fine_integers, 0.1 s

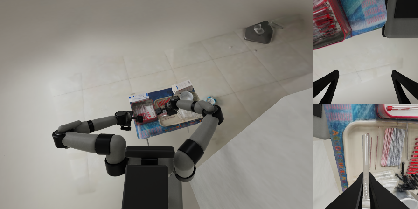R 421 -120 106, 1 0 -100, 95 30 1, 8. L 316 176 147, 5 0 -100, -100 3 -5, 89. Camera -163 -24 1222, 51 0 -86, 2 -100 1
42065,-11977,10631,18455,25263,66,833,31584,17632,14701,-21640,22278,-468,8915

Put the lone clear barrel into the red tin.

42321,-11447,10557,18608,25303,-140,416,31584,17632,14701,-21640,22278,-468,8915
